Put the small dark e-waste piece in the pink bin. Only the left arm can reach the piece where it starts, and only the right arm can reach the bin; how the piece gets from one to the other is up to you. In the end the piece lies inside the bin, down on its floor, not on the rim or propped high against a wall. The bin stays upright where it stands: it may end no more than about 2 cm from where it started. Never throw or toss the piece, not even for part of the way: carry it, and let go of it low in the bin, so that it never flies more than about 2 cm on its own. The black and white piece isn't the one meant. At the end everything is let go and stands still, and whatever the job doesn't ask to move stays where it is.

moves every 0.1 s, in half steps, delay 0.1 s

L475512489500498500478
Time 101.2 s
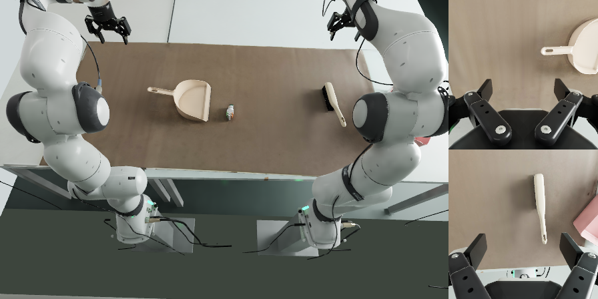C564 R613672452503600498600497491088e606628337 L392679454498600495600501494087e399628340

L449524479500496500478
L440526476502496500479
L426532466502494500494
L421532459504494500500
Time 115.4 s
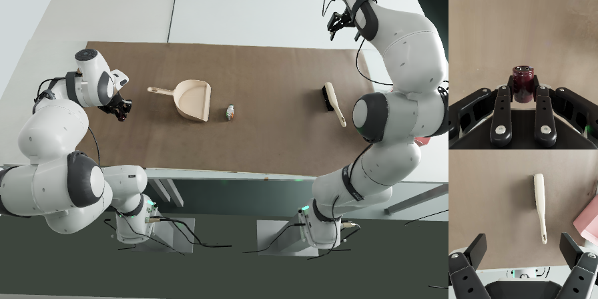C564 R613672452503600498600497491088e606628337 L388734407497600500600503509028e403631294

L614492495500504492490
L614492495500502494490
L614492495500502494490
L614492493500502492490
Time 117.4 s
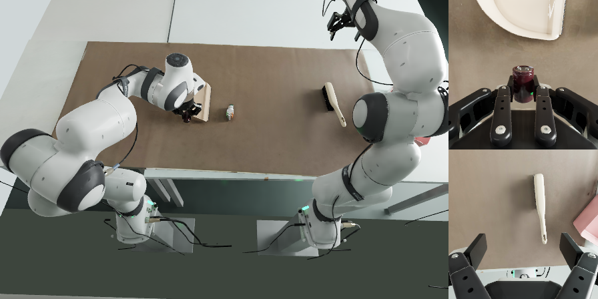C564 R613672452503600498600497491088e606628337 L460733405496600504600505495028e406629303

L637504510489506491490
L635504510489506491490
L633504512492506493490
L629504512492506495490
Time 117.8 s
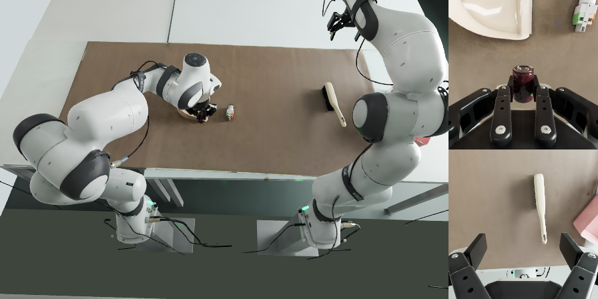C564 R613672452503600498600497491088e606628337 L476733404498600503600503493028e409628311

L629506514492506496490
L629506512492506495490
L631506512490506495490
L631508512490506495490
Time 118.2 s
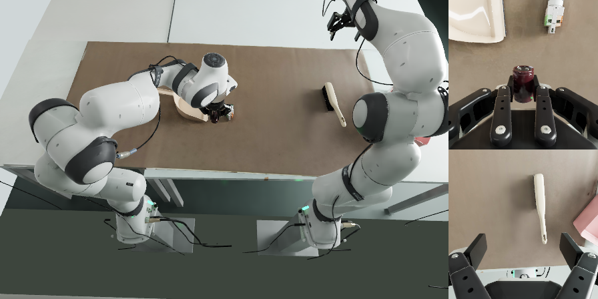C564 R613672452503600498600497491088e606628337 L491733404498600504599503490028e412627321

L631508512490506495490
L629514510490506495490
L629518508488506495490
L625522506488506497490
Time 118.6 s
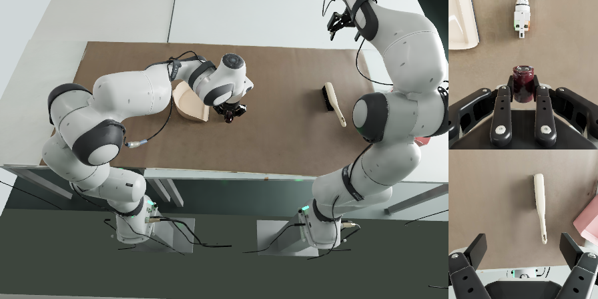C564 R613672452503600498600497491088e606628337 L506733405498600505599502487028e415629334

L621532507486504497490
L617542507486502497490
L613550507486502497490
L597568508488500499490
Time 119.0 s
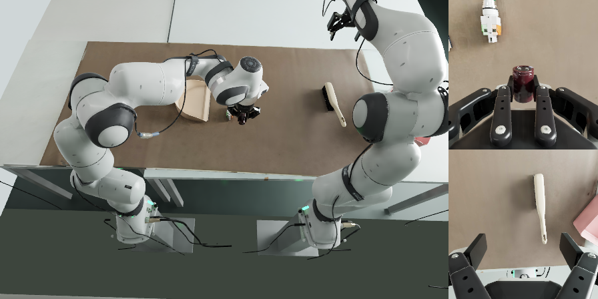C564 R613672452503600498600497491088e606628337 L521737405499600505599502484028e420633347

L581578509488500499490
L563580510488498499490
L553570513490498499490
L541560516492496496490
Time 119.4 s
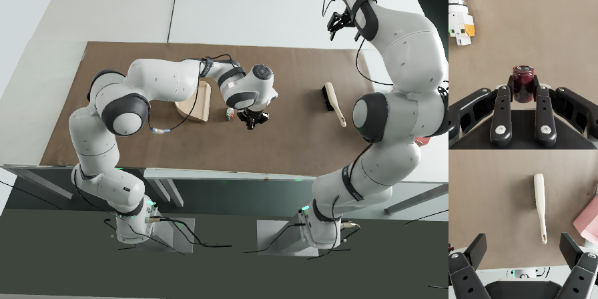C564 R613672452503600498600497491088e606628337 L529747404498600503598502482028e426639357

L533550516492496496490
L527542514494498496490
L523536515494498496490
L523530513494498496490
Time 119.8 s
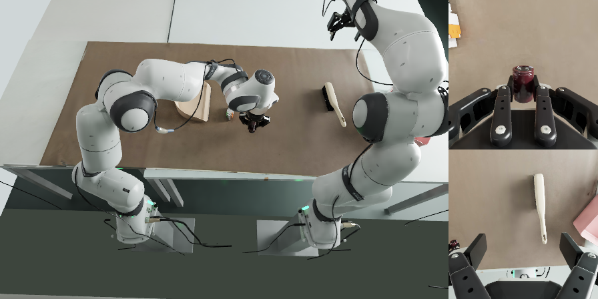C564 R613672452503600498600497491088e606628337 L531754404498600502598502483028e429643361

L523530513494496496490
L521530513494496496490
L521532511496496496490
L521532511496498496490
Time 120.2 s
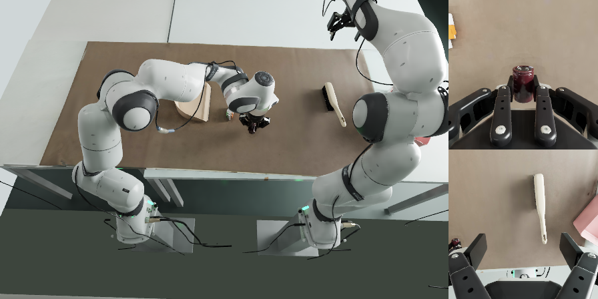C564 R613672452503600498600497491088e606628337 L532756404498600502598502483028e430644362

L519528511494498496490
L517522509494498496490
L517518511494498496490
L517514511496498496490
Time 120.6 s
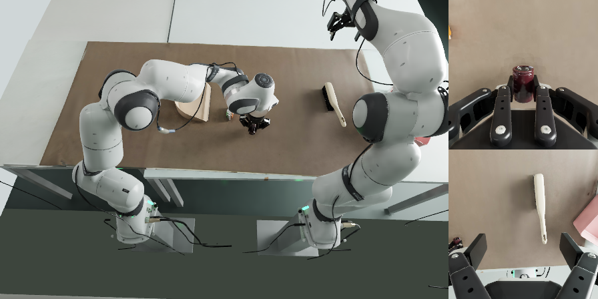C564 R613672452503600498600497491088e606628337 L532758404499600502598502483028e431645363

L517514511496498498490
L517514509496498498490
L515514509494498498490
L514510507
L510506505
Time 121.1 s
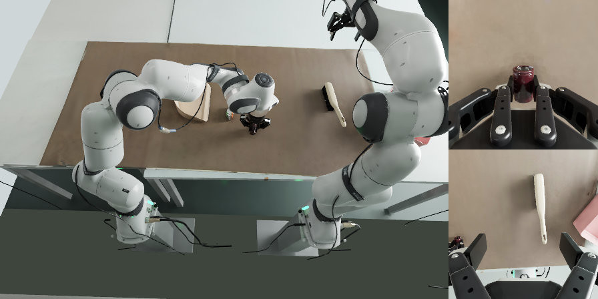C564 R613672452503600498600497491088e606628337 L533760405499600501599501483028e431646364

L504500502
L500496500
L496494496
L494492496
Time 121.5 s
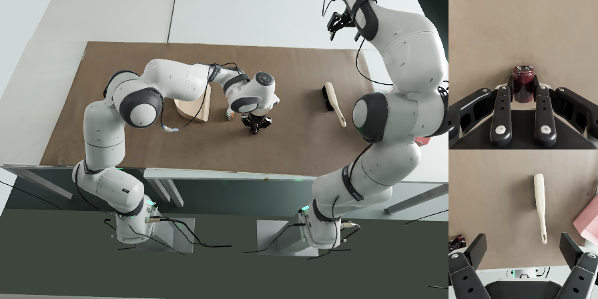C564 R613672452503600498600497491088e606628337 L535761406500600499599499484028e432648366

L492494495
L492494496
L494494498
L494494498
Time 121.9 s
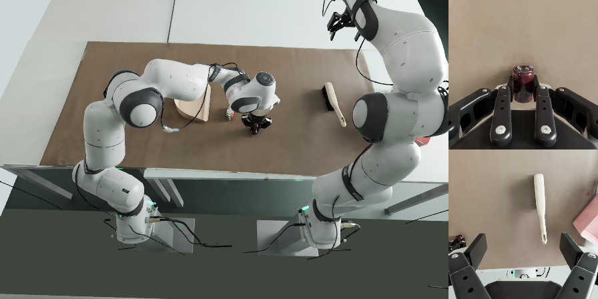C564 R613672452503600498600497491088e606628337 L535761406500600499599500484028e432648366

L496494498
L496494498
L496496498
L496498496
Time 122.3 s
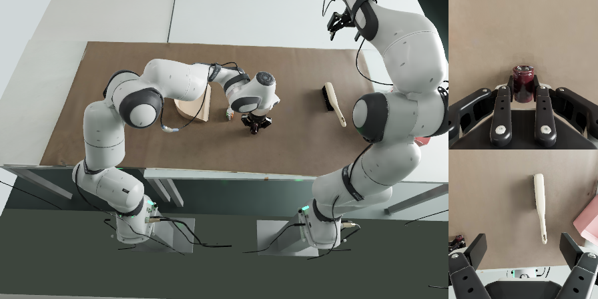C564 R613672452503600498600497491088e606628337 L535760406499600500599500484028e432647366

L496500496
L498502496
L496504496
L496504496
L498502496
hold
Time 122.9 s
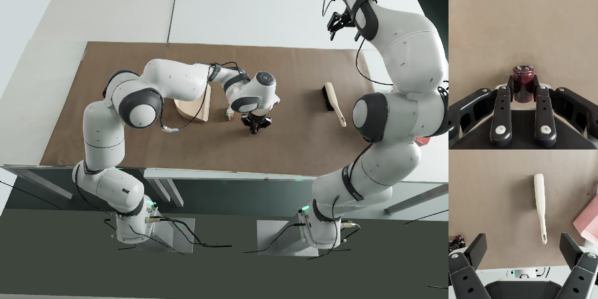C564 R613672452503600498600497491088e606628337 L534760406499600500599501483028e432647365

hold
hold
R483510491500500500478 L500500500500498498529
R469522482500500500478 L500500500500498498529
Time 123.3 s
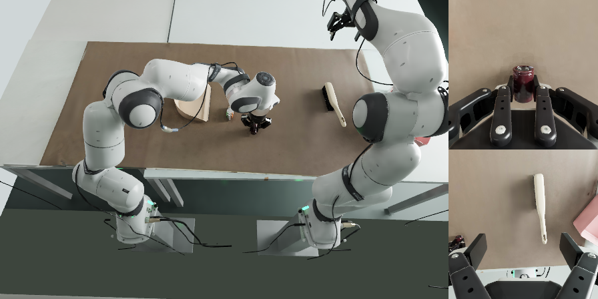C564 R613672452503600498600497491088e606628337 L534760406499600500599501483028e432647365

R454532473500502500478 L498470500500498498529
R446536465502502500493 L498440500500498498521
R443534457 L496416500500500498509
R439538448504504502500 L476406499
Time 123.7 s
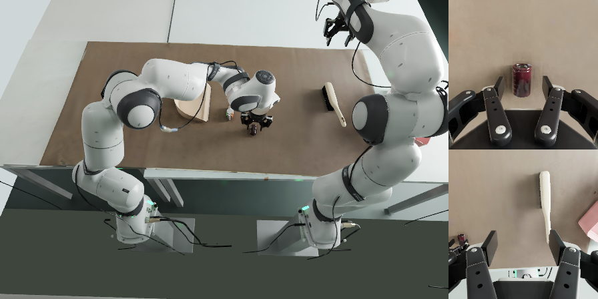C564 R607677451503600497600496491066e605627336 L534756406500600500599500484057e431645364

R432542442504504502500 L462406498
R428548438504504502500 L450410497
R424550437504504502500 L430430494
R422552435504506502500 L415444493
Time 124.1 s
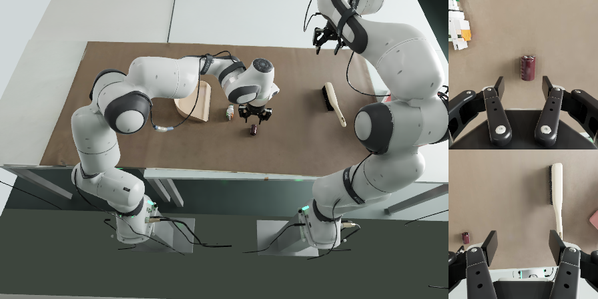C564 R598683445503600497600496491066e604626329 L530742406501600500599499483057e426639357

R422552437504506504500 L405456492
R422552437504506504500 L397468492
R422552437504504504500 L395476490
R424550437504504504500 L395480490
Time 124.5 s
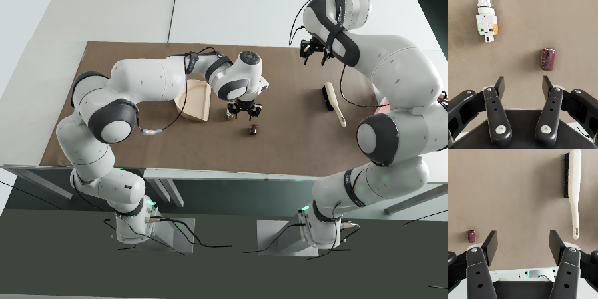C564 R587690439504600497599496490066e603625323 L518736405500600499599499483057e420633347

R422550437504504506500 L395486492
R424550439502506506500 L397488494
R424548439502506506500 L398490498
R424548439504506506500 L400490498
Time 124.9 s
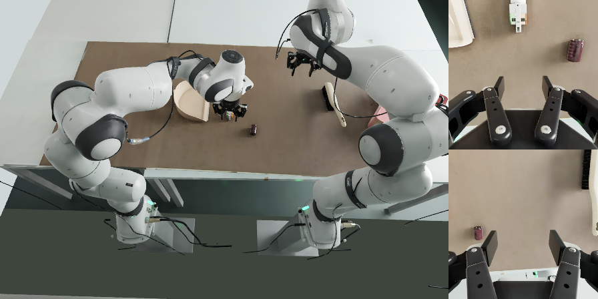C564 R574699431503600497599496489066e603625318 L500734404499600497599501483057e414628332

R424548441504506506500 L400488498
R424548439504506504500 L402488498
R426548438504506504500 L404488498
R426550440504506504500 L404488496
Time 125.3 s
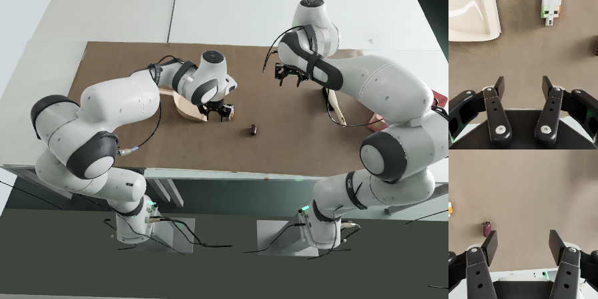C564 R564706425503600498599497488066e602625315 L487734403499600498599501484057e411627321

R428550442504506506500 L406488496
R430552442502506506500 L436488496
R432554444502506506500 L466488496
R435554446502506504500 L494490498
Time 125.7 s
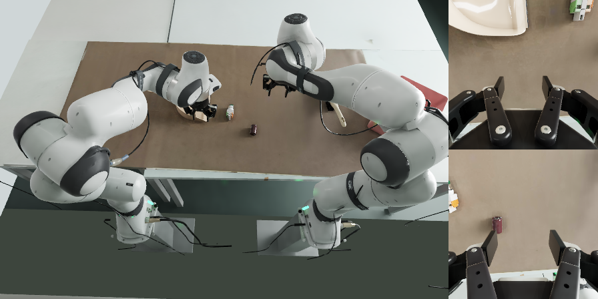C564 R553714419502600498599497487066e601625313 L473733403499600499599501484057e408627312

R437560448504504504500 L508492500
R437564450504504504500 L512494501
R439568454502506504500 L512494501
R445574459502506504500 L512494501
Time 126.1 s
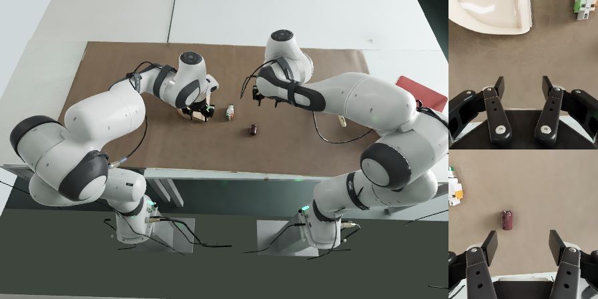C564 R544723412502600499599498487066e600625313 L472733403499600499599501484057e407628309

R454572469500506506500 L510494501
R462568474500506506500 L508496502
R469558480498506504500 L504496502
R473548484498504504500 L502496502
